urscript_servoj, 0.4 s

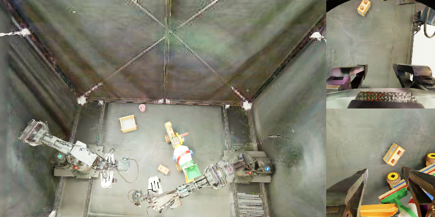R joints 24 40 -42 -22 98 11, -139 30 143, 38 3 -92, 90 19 38, 51. L joints -23 -31 31 -1 71 -28, -101 232 230, -12 -28 -95, -98 -8 15, 51. Camera -219 11 1244, 44 0 -90, 3 -100 2
servoj([0.4129, 0.6937, -0.7246, -0.3800, 1.7060, 0.1952]) # right
rq_move(6) # right
servoj([-0.3944, -0.5474, 0.5470, -0.0153, 1.2473, -0.4938]) # left
rq_move(5) # left

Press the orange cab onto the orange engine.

servoj([0.3638, 0.7244, -0.8038, -0.3195, 1.7129, -0.1686]) # right
rq_move(0) # right
rq_move(0) # left
